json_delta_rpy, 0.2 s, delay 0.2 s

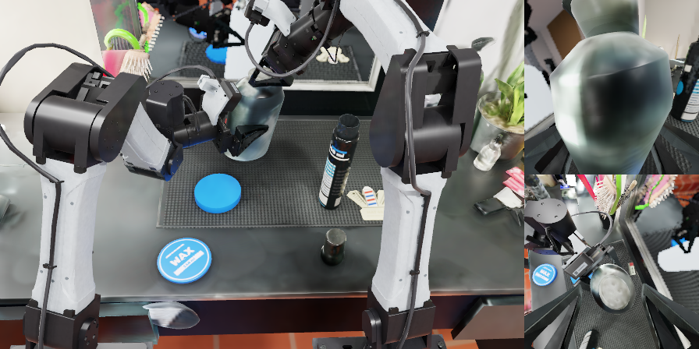R 432 -51 240, 25 64 -73, 95 -31 5, 80. L 443 -35 123, 45 -89 -6, -89 -44 -15, 84. Camera -253 4 699, 68 -7 -73, -5 -100 5

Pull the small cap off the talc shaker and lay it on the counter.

{"right": {"rotation": {"roll": 0.1, "pitch": 0.2, "yaw": 0.2}}, "left": {"position": {"x": 0.4, "y": -0.4, "z": -0.4}, "rotation": {"roll": 0.2, "pitch": 0.1, "yaw": 0.0}, "grip": 0.44}}
